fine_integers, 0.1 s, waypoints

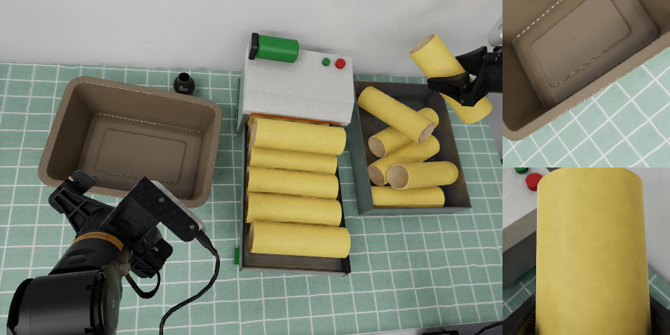R 502 -266 234, 49 49 -72, 72 -70 1, 53. L 266 289 234, 53 -1 -85, -61 -70 -37, 99. Camera 156 206 733, 31 -19 -93, -7 -98 17
50163,-26610,23445,-24660,-10441,-9989,5333,26561,28880,23403,-26138,11067,-7575,9926

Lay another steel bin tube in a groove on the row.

47537,-22401,25195,-24329,-11008,-9984,4270,26520,28879,23350,-26126,11088,-7559,9980
